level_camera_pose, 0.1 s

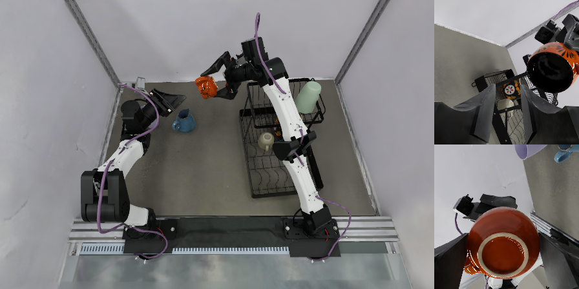R -45 638 591, -83 48 26, 40 86 -33, 81. L -158 682 571, 60 -4 80, 45 -81 -38, 30. Camera 962, -3 88 48, 100 3 0
R489659398417548526540586467081 L461670393560496580545419462030

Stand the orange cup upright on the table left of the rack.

R484659397410537525529591469041 L460666391559489580539417459030
